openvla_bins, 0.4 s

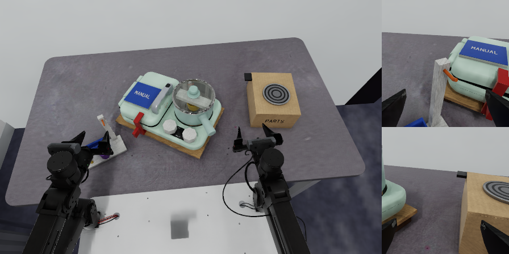R 222 5 833, -12 -79 60, 99 -14 1, 88. L -326 25 773, 10 -72 68, 99 -1 -15, 85. Camera 865, -1 -50 -87

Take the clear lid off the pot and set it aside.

128 128 128 128 128 128 255 170 81 101 104 137 164 218
